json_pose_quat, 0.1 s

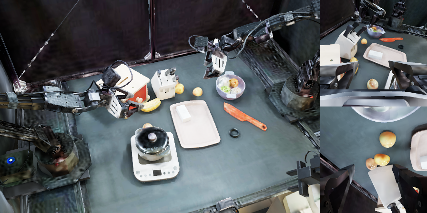R 183 -147 120, 32 34 -88, -89 43 -15, 61. L 65 174 164, 16 -90 -39, -96 -23 14, 61. Camera -664 328 965, 63 -21 -75, -31 -95 0
{"right": {"position": [0.183, -0.147, 0.120], "rotation": [0.233, -0.529, 0.814, 0.059], "gripper": 0.061}, "left": {"position": [0.065, 0.174, 0.164], "rotation": [0.384, 0.679, -0.485, 0.395], "gripper": 0.061}}

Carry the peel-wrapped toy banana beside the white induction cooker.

{"left": {"position": [0.068, 0.154, 0.157], "rotation": [0.316, 0.693, -0.532, 0.370]}}
